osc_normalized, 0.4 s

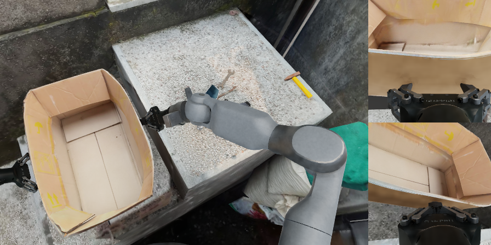R 586 98 274, 20 74 -64, 77 29 57, 0. L 429 416 198, 33 -68 -65, -91 -41 -3, 102. Camera 145 -2 1103, 47 -9 -88, -5 -100 7

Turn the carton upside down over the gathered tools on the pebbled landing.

[-0.068, -0.015, 0.438, 0.076, -0.079, 0.059, 1.00, -0.032, 0.007, 0.426, 0.119, -0.217, -0.003, -1.00]
